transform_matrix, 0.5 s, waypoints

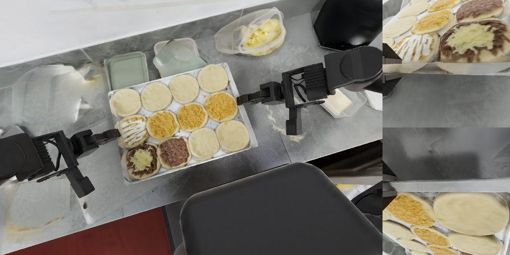R 368 -181 120, 26 67 -69, 1 72 70, 14. L 370 246 121, 27 -66 -70, -1 73 -69, 13. Camera 163 53 754, 25 -7 -97, -27 -96 0
right matrix: -0.965 0.014 0.261 0.368 0.192 0.717 0.670 -0.181 -0.178 0.697 -0.695 0.120; gripper: 0.014
left matrix: -0.962 -0.013 0.271 0.370 -0.195 0.728 -0.657 0.246 -0.190 -0.685 -0.703 0.121; gripper: 0.013

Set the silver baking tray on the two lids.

right matrix: -0.966 0.000 0.259 0.471 0.183 0.705 0.685 -0.157 -0.183 0.709 -0.681 0.126; gripper: 0.000
left matrix: -0.964 -0.002 0.265 0.472 -0.188 0.710 -0.679 0.251 -0.186 -0.704 -0.685 0.126; gripper: 0.000
